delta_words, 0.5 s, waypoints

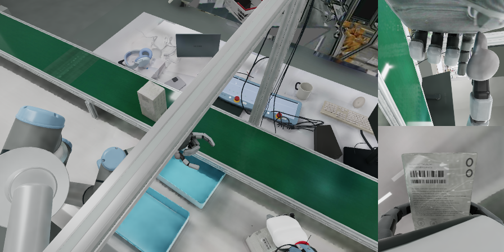R 342 1119 266, 1 100 0, -38 1 92, 84, tips -28 67 215, -29 172 215, -33 93 138, -54 91 136, -77 93 132. L 51 891 501, 84 0 -54, 54 0 84, 99, tips 5 69 206, 4 189 204, 21 107 130, 41 110 127, 63 116 119. Camera 1278, 0 82 58, 100 0 0

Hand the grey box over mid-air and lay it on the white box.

R down 2 tipaway 0 open 18t500500500i500500500m500500500r500500500l500500500 L right 0 open 7t500501500i500499500m500500500r500500500
